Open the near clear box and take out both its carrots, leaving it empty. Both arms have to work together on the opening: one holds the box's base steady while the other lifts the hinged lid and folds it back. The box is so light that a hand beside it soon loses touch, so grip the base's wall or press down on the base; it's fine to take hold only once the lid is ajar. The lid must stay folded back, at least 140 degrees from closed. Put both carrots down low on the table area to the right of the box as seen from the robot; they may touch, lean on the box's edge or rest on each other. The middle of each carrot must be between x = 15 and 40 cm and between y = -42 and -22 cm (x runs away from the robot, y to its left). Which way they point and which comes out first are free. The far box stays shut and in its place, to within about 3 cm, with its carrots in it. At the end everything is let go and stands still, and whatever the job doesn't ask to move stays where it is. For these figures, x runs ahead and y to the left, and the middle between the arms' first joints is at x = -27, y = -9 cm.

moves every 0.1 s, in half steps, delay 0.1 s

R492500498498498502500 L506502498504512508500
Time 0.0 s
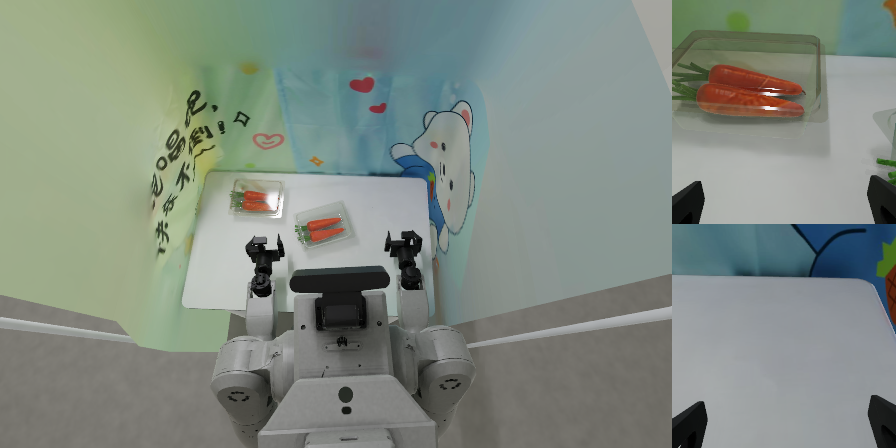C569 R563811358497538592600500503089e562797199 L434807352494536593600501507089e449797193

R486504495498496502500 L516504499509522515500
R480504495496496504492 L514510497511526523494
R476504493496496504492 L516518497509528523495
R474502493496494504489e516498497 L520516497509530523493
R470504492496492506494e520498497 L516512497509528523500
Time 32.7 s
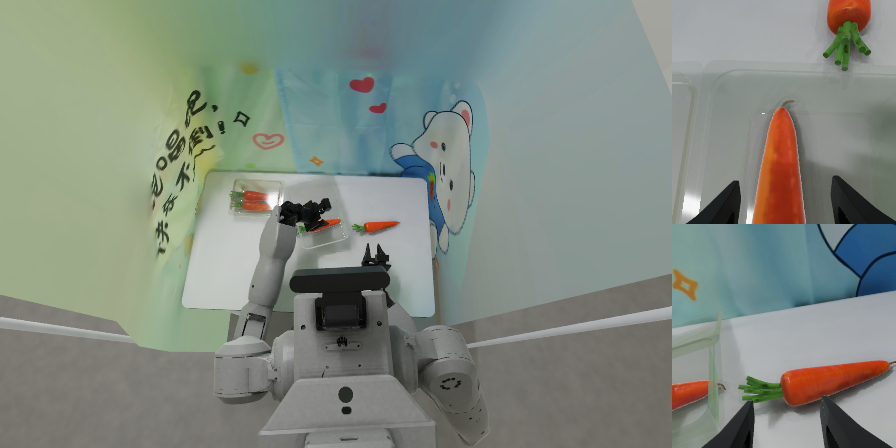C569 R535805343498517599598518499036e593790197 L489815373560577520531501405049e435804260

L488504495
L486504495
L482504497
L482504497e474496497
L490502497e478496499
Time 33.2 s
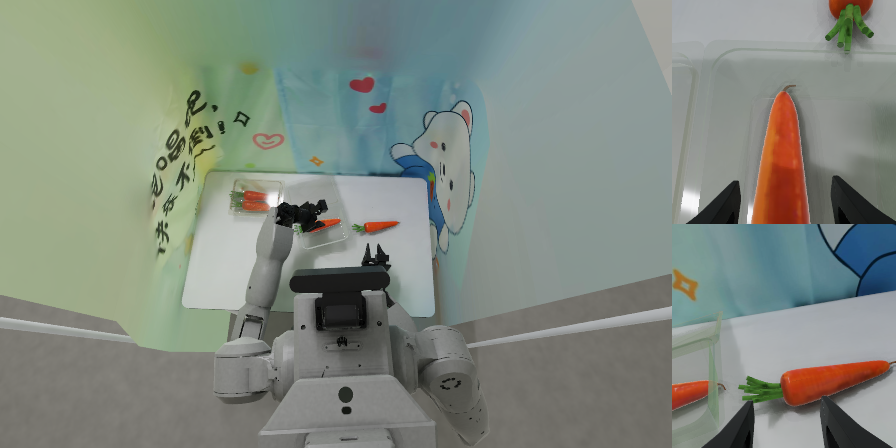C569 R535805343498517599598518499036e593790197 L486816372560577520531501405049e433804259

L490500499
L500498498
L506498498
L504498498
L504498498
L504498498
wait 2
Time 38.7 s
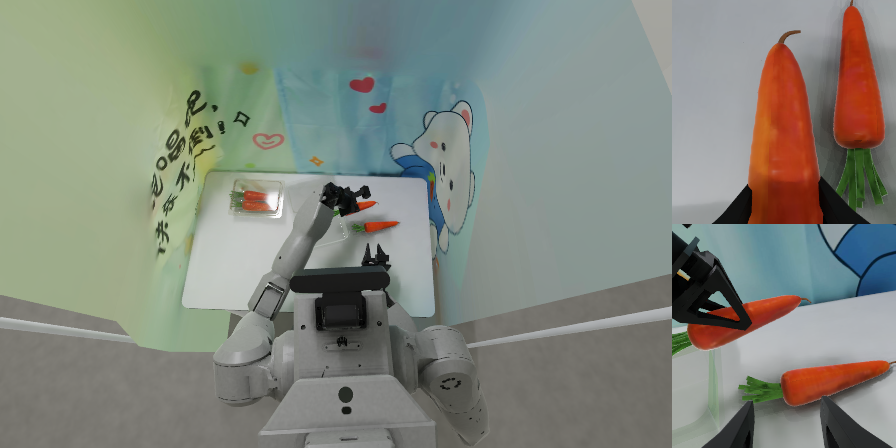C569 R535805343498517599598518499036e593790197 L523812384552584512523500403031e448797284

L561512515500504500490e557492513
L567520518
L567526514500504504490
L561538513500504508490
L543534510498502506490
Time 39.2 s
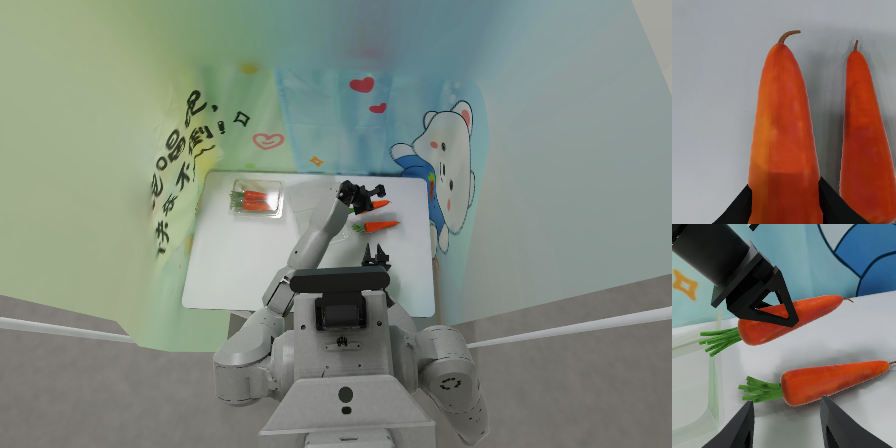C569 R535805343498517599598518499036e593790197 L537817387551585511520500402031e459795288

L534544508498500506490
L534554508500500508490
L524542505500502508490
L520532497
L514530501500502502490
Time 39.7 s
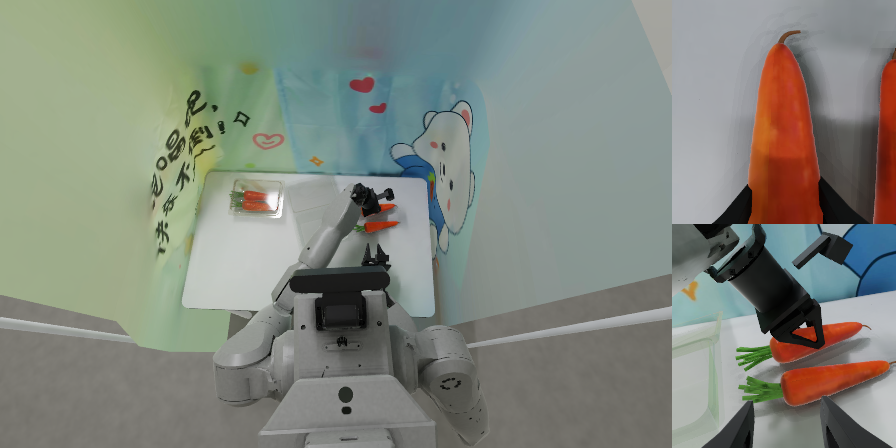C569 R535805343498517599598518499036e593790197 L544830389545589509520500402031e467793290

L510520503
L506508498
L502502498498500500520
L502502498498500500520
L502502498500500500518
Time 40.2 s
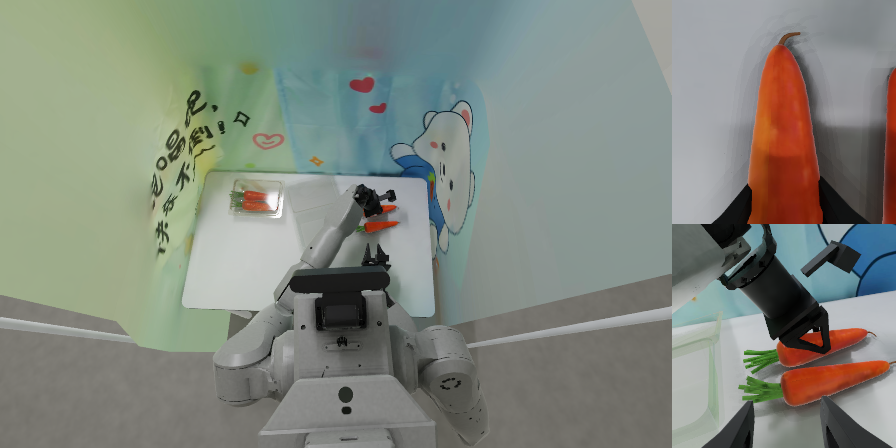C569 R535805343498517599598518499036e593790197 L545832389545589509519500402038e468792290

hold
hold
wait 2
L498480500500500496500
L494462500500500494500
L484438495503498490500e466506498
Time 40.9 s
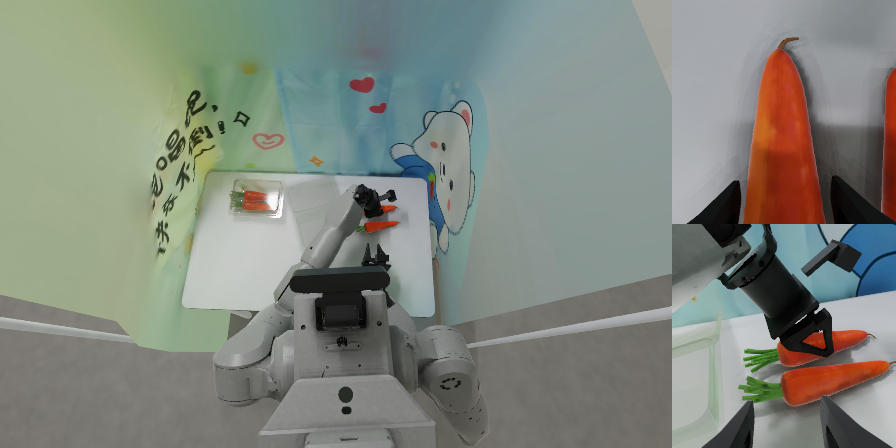C569 R535805343498517599598518499036e593790197 L546831389545589509519500402048e467792290

L472426494503496486500e456510494
L449428483505492486506
L439432475505488484506
L440442461503488484508
L442446459503490486505
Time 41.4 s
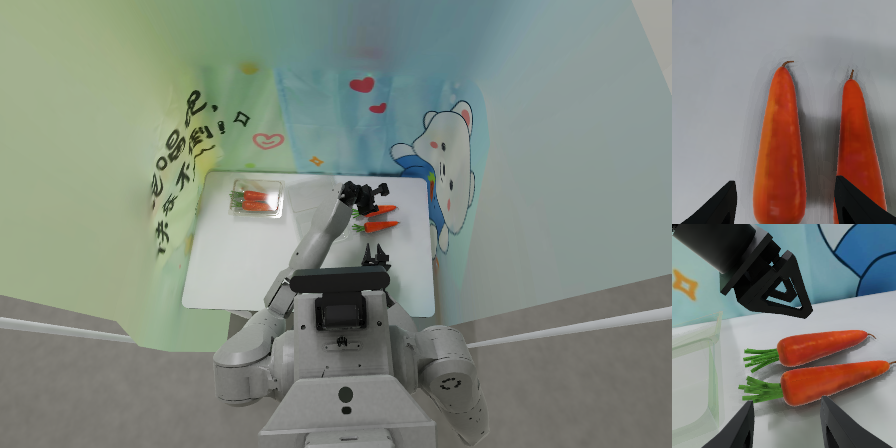C569 R535805343498517599598518499036e593790197 L538811386556581516525502403054e459796286

L454458467503492490505
L465468478502494492500e500516462
L483486489500496496500e511510477
L496498496
L508500492
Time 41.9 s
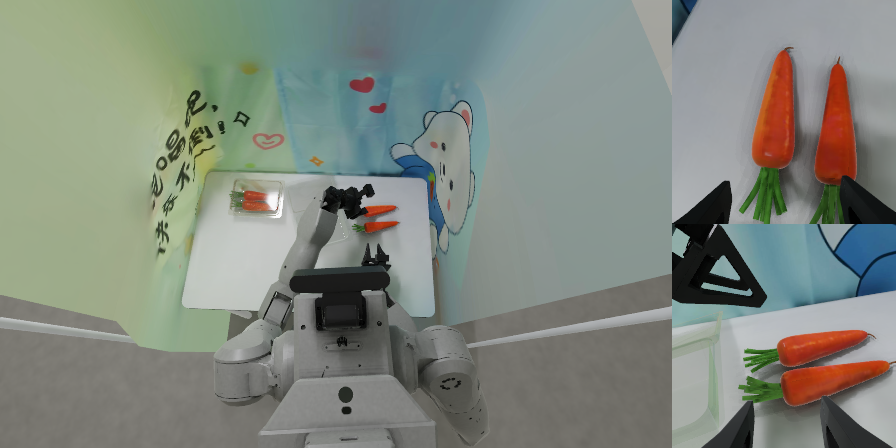C569 R535805343498517599598518499036e593790197 L528803381560577521531501405058e455800277

L504498498
hold
hold
hold
hold
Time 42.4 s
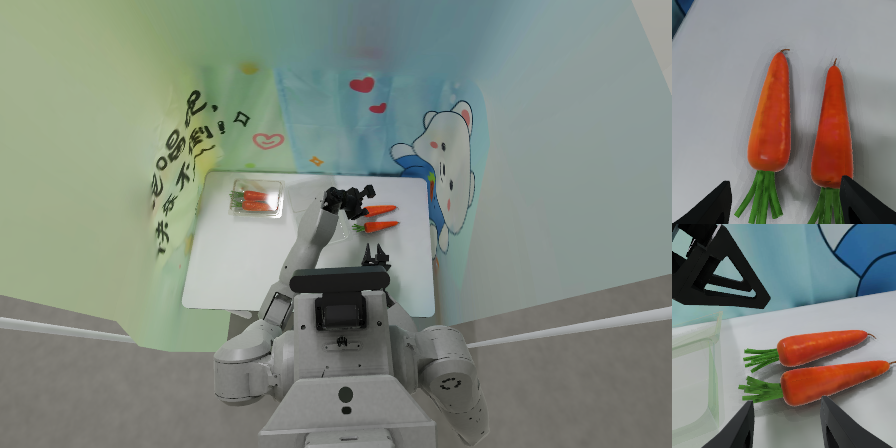C569 R535805343498517599598518499036e593790197 L528803381560577520531501405058e455800277

hold
hold
hold
hold
hold
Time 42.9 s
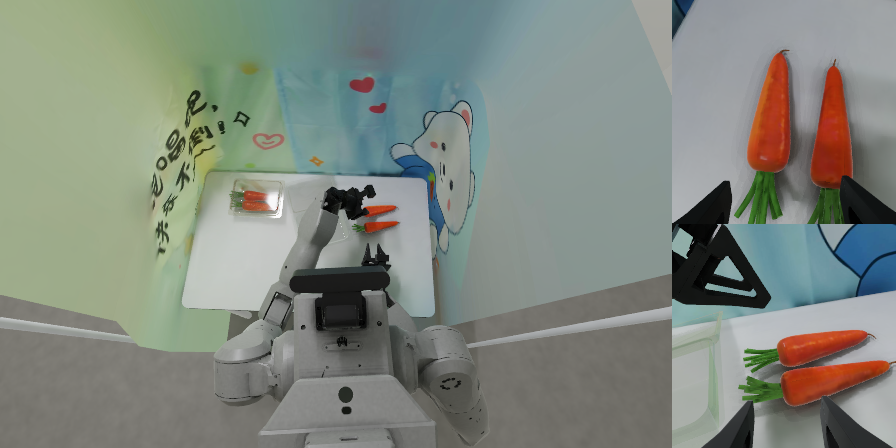C569 R535805343498517599598518499036e593790197 L529803380560577520531501405058e455800277

hold
hold
hold
hold
hold
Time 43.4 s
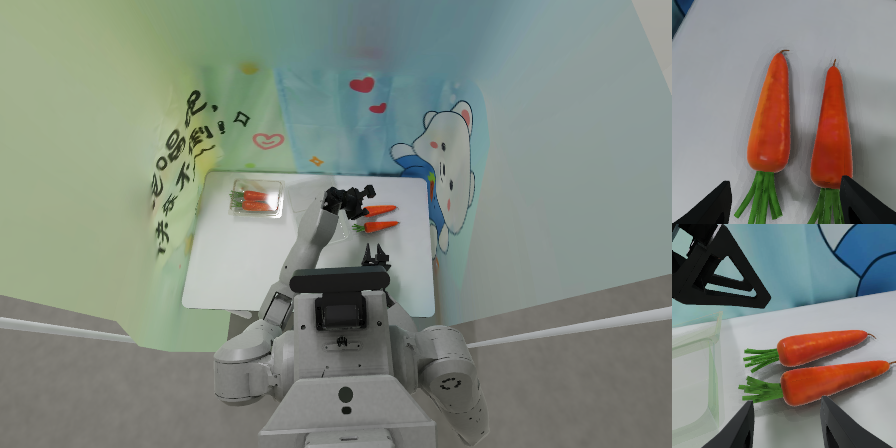C569 R535805343498517599598518499036e593790197 L529803380560577520531501405058e455800277

done
